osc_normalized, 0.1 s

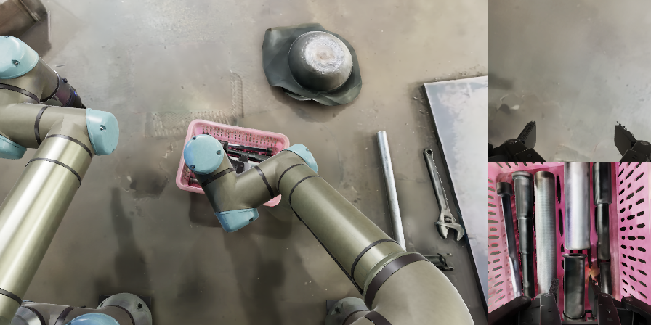R 408 61 41, 13 -3 -99, -96 24 -13, 36. L 492 389 152, 0 0 -100, 90 43 0, 88. Camera 196 -7 973, 24 0 -97, 2 -100 0

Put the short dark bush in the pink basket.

[-0.003, 0.003, 0.097, 0.000, 0.000, 0.000, 0.20, 0.000, 0.000, 0.000, 0.000, 0.000, 0.000, -1.00]
